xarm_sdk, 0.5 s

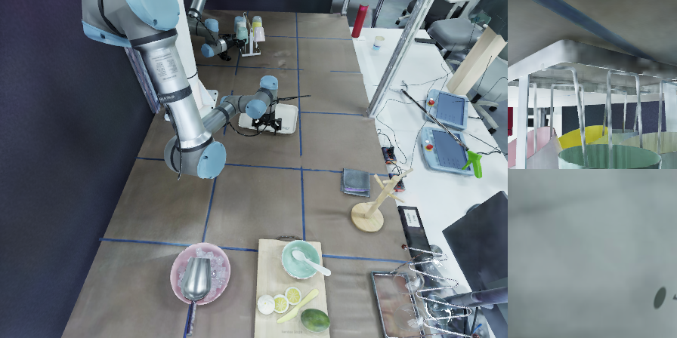R 422 -190 10, 0 1 -100, 99 -13 0, 87. L 223 548 112, 57 81 -15, -81 58 1, 87. Camera 419 -1130 1006, -4 58 -82, 100 7 0
right.set_servo_cartesian([421.7, -190.3, 10.4, 180.0, -0.4, 82.5])
right.set_gripper_position(846)
left.set_servo_cartesian([223.0, 547.8, 111.6, 175.3, 81.2, -130.2])
left.set_gripper_position(842)

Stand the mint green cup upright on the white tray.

right.set_servo_cartesian([426.7, -151.3, 9.9, 180.0, -0.4, 82.4])
right.set_gripper_position(845)
left.set_servo_cartesian([234.7, 565.9, 100.2, 170.7, 81.3, -134.7])
left.set_gripper_position(850)
